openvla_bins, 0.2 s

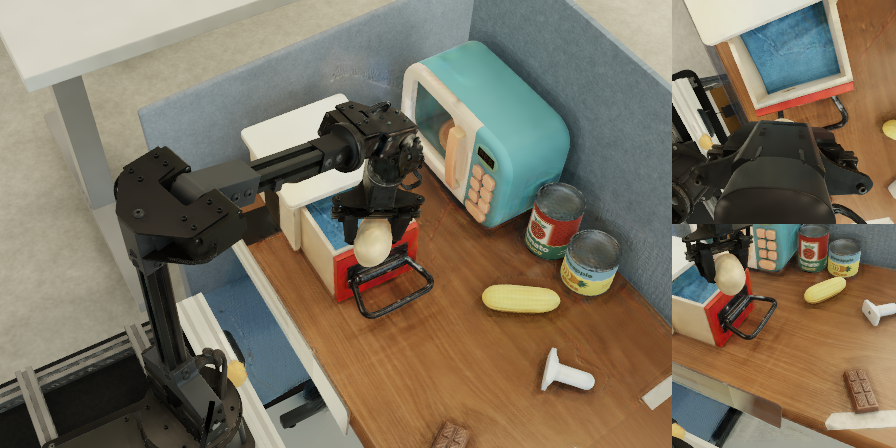R 40 9 973, -15 65 74, 98 -2 22, 38. Camera 893, 0 -63 -78

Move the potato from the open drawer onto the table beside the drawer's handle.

137 146 121 131 136 120 0
